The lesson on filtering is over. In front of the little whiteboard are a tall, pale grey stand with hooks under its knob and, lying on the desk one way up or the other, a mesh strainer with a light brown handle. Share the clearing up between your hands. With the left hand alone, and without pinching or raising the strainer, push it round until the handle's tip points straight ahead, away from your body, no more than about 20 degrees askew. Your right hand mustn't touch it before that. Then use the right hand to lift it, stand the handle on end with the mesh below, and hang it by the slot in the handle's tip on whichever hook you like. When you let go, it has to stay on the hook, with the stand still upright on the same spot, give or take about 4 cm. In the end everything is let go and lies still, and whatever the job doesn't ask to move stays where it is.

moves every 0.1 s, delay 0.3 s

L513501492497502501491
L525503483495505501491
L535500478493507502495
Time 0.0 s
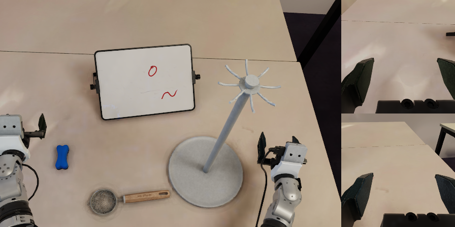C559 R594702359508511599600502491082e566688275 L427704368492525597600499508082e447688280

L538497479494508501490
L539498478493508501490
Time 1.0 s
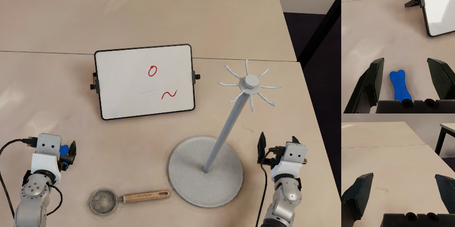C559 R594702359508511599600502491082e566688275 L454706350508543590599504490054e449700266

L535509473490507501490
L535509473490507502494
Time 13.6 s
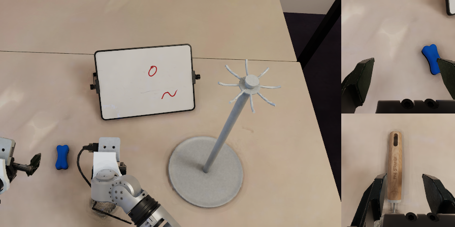C559 R484718339500578562600499502047e519681285 L431706343517555582598498481081e427680259

R496498499
R496498499
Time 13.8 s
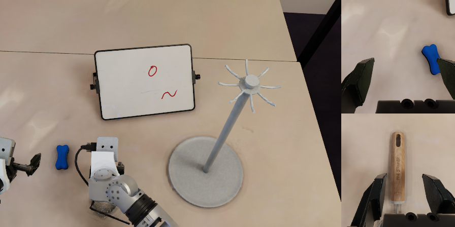C559 R483718339500578562600499501047e518680285 L431706343517555582598498481081e427680259

R496498499
R497499500
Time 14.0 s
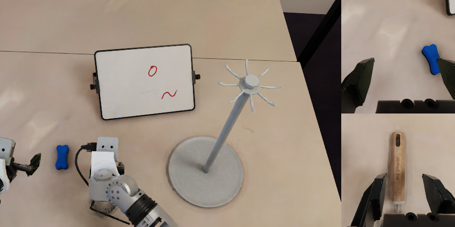C559 R483718339501578562600499501047e518680285 L431706343517555582598498481081e427680259

hold
hold
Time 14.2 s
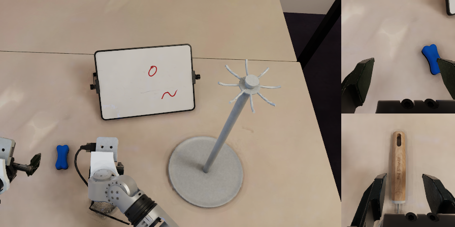C559 R482718339500578562600499501047e517680285 L431706343517555582598498481081e427680259

hold
hold
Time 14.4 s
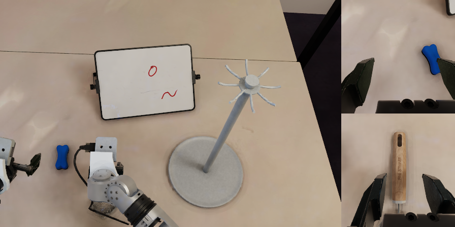C559 R482718339500578562600498501047e517680285 L431706343517555582598498481081e427680259

R498507501499500500494
R496514502499500500494
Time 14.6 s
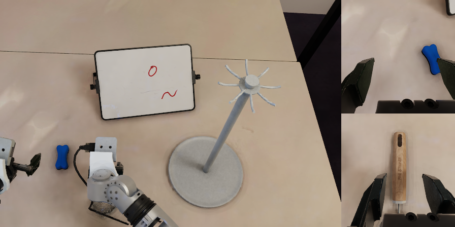C559 R482718339500578562600498501047e517680285 L431706343517555582598498481081e427680259

R498515502
R501514502
R501512502
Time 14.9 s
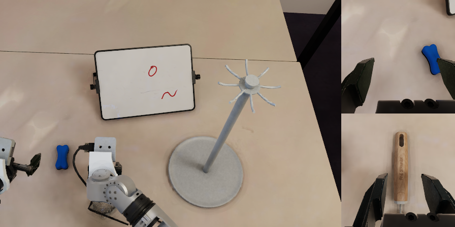C559 R481719339500578562600499502043e516679285 L431706343517555582598498481081e427680259

R500511502
R501509501
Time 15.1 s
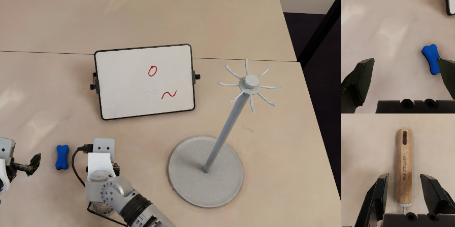C559 R481721339500579562600499502041e515677284 L431706343517555582598498481081e427680259

R503509501
R502508502
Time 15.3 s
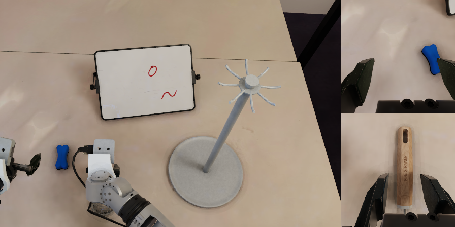C559 R480723339500579561600499502041e515677284 L431706343517555582598498481081e427680259

R502509502
R503510501
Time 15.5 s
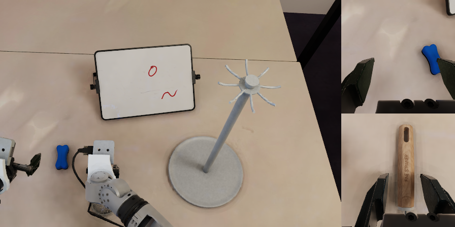C559 R480725340500579561600499502041e513675284 L431706343517555582598498481081e427680259

R503508501500501499491
R503502501501501499491
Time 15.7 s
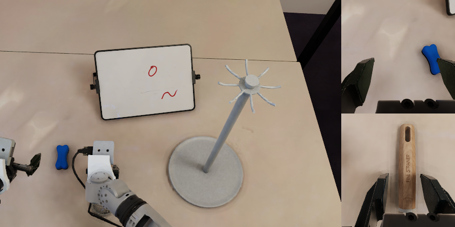C559 R480726340499579562600499502041e512674284 L431706343517555582598498481081e427680259

R502500501500500499495
hold
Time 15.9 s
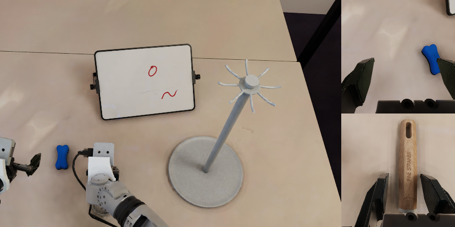C559 R480727340499579562600499502040e511673284 L431706343517555582598498481081e427680259

hold
hold
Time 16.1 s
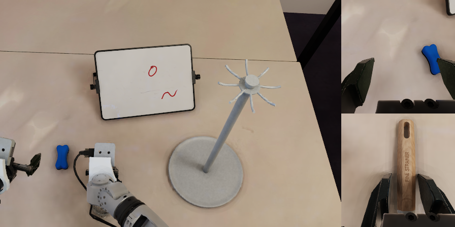C559 R480728340499578562600499502033e511673283 L431706343517555582598498481081e427680259

hold
hold
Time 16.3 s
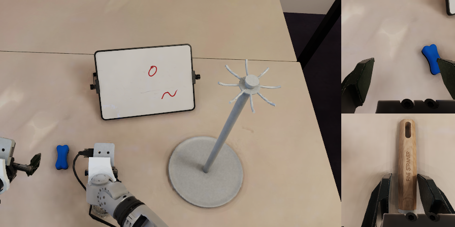C559 R480727339499579562600499502033e511672283 L431706343517555582598498481081e427680259

R502500500500501500491
R502501500500501500491
R502500500500500500471
R501500500501500501475
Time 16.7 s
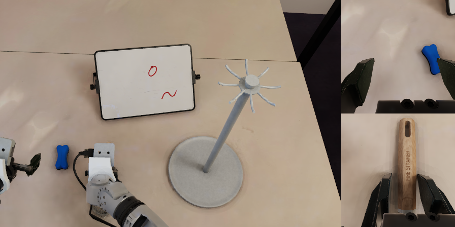C559 R480728339499579562600499502031e511672283 L431706343517555582598498481081e427680259

R501501499500500501477
R501500499500500501477
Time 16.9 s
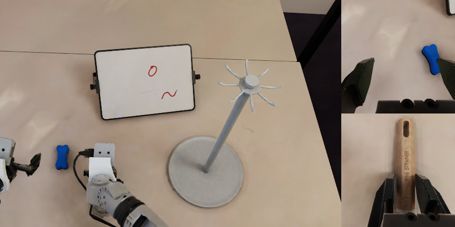C559 R480728339499579562600499502024e511672283 L431706343517555582598498481081e427680259

R501500499500500501477
Re498497500
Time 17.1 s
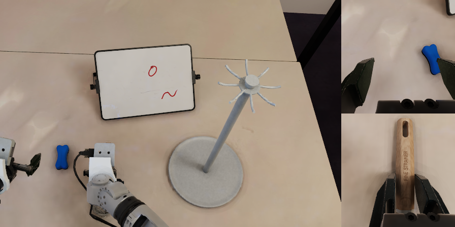C559 R481728340500579562600499502023e511673284 L431706343517555582598498481081e427680259

Re494491499
R498501498e489486498
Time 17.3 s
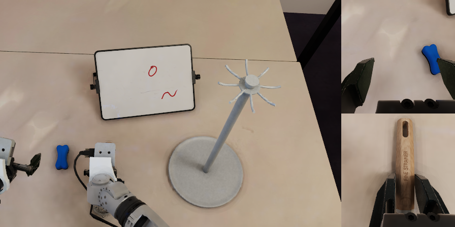C559 R481728340500578562600499502023e512674284 L431706343517555582598498481081e427680259

R496501498e487487496
R500503498e488490496
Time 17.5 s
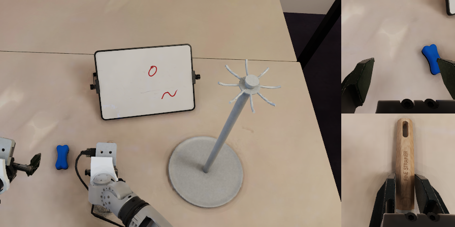C559 R482728340500578562600499502023e514676284 L431706343517555582598498481081e427680259

R505501501e490492496
R506499503e491492496
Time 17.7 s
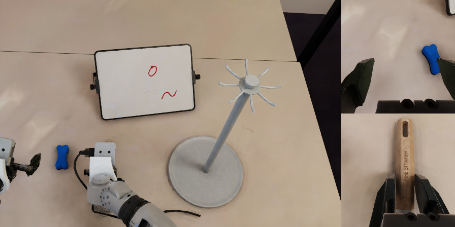C559 R480727340499578563600499503023e514675285 L431706343517555582598498481081e427680259

R505499503e488492495
R504499503e486492493
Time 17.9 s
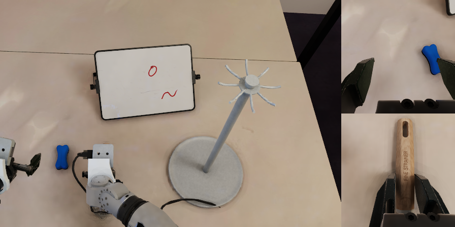C559 R480728339498578562600500504023e513675285 L431706343517555582598498481081e427680259

R504500503e487493493
R502500501e487494493
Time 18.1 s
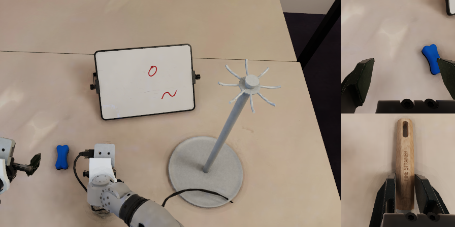C559 R480728339498578562600500503023e514674285 L431706343517555582598498481081e427680259

R502500501e488494494
Re487494493
